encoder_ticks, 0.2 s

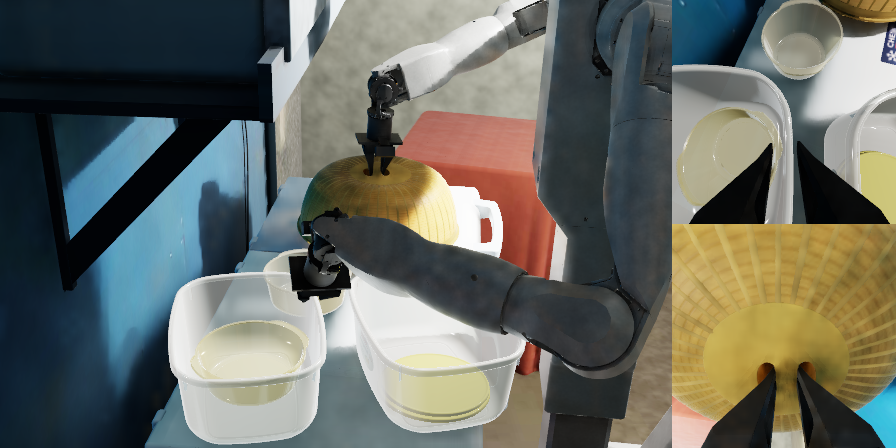R joints -38 -72 62 107 16 -20 70, 474 -358 174, 4 1 -100, 96 26 4, 22. L joints 8 42 -24 -104 -6 37 58, 523 191 152, 26 -50 -83, -93 -36 -7, 29. Camera 266 1472 916, 15 -89 -43, -99 -16 0
1614,1233,2756,3271,2225,1824,2847,22,2144,2530,1769,864,1980,2474,2704,29

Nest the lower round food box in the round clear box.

1614,1233,2756,3271,2225,1824,2847,0,2147,2531,1766,866,1979,2477,2710,30
